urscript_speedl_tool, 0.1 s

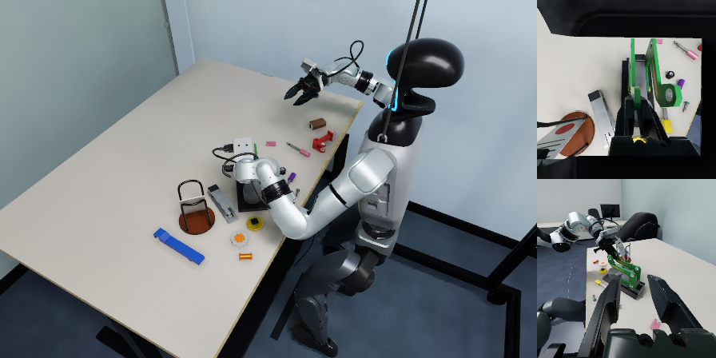R 73 619 911, -74 17 -65, -66 0 75, 36. L -63 723 716, -9 69 71, 99 1 11, 6. Camera 843, 0 73 69, 100 -1 0

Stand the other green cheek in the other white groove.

speedl(in_tool([0.000, 0.000, 0.000, 0.00, 0.00, 0.00]), a=5) # right
rq_move(142) # right
speedl(in_tool([-0.012, 0.003, 0.000, -0.02, -0.09, -0.05]), a=5) # left
rq_move(191) # left
